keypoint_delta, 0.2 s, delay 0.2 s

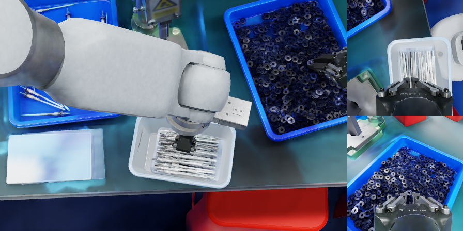R 283 975 422, -48 79 39, 63 0 78, 13. L 26 969 257, 0 100 0, -23 0 -97, 6. Camera 1015, 0 95 30, 100 0 0

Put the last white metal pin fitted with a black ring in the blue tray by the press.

R499500499509500510492500489 L498467498516500509512499498
